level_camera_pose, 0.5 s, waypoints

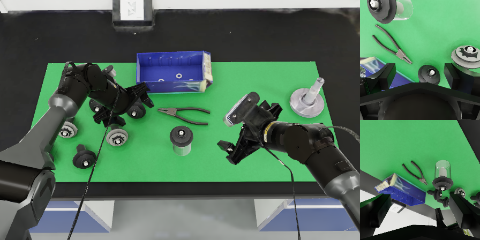R 126 648 342, -39 77 50, -67 13 -73, 85. L -131 728 441, 37 92 16, -84 40 -37, 81. Camera 849, -1 87 50, 100 1 0
R532662336461577550433513427085 L467682360537592516416540463081

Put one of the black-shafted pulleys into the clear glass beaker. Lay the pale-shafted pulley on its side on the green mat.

R511675343453586522461503408085 L453683369516595526401516503082
